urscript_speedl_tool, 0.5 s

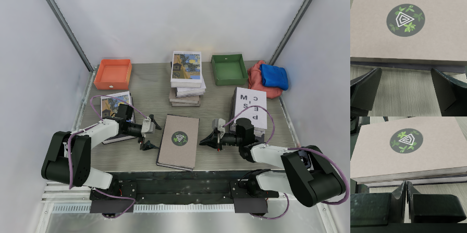R 116 775 311, -96 25 16, 20 12 97, 0. L -92 777 336, 91 41 -5, -9 7 -99, 92. Camera 853, -1 87 50, 100 2 0

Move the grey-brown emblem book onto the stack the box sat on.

speedl(in_tool([0.000, -0.006, 0.004, 0.01, -0.02, 0.04]), a=5) # right
rq_move(255) # right
speedl(in_tool([0.003, 0.007, -0.001, -0.03, 0.03, 0.00]), a=5) # left
rq_move(0) # left
